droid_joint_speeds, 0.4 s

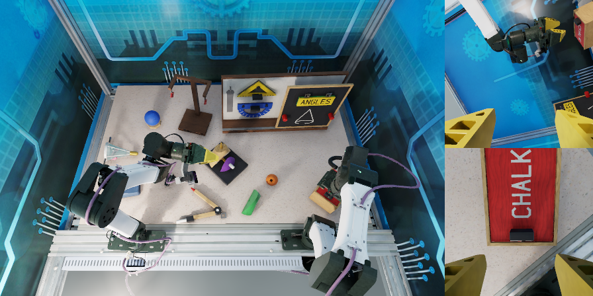R joints -24 48 45 -72 5 18, 136 -381 143, 20 -18 -96, -67 -74 0, 57. L joints -22 89 33 73 78 99, 209 28 258, -23 -97 6, 41 -15 -90, 50. Camera -158 -4 961, 50 0 -87, -1 -100 -1

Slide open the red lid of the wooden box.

[-0.01, 0.00, 0.00, 0.00, 0.00, -0.01, 0.39, 0.00, 0.00, 0.00, 0.00, 0.00, 0.00, 0.46]
